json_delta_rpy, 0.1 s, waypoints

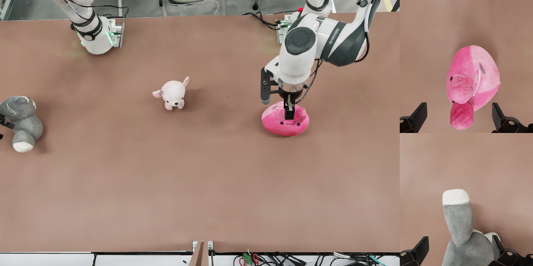R 535 -793 132, 18 54 -82, 31 -82 -47, 88. L 483 328 235, 1 21 -98, -100 9 0, 89. Camera 875 27 1041, -34 -3 -94, 0 100 -3

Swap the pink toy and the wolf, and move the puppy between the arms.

{"right": {"position": {"x": -0.1, "y": 9.6, "z": -9.9}, "rotation": {"roll": -0.4, "pitch": 0.3, "yaw": -0.1}}, "left": {"position": {"x": 0.0, "y": 5.0, "z": -15.0}, "rotation": {"roll": -0.4, "pitch": -0.3, "yaw": 0.7}}}
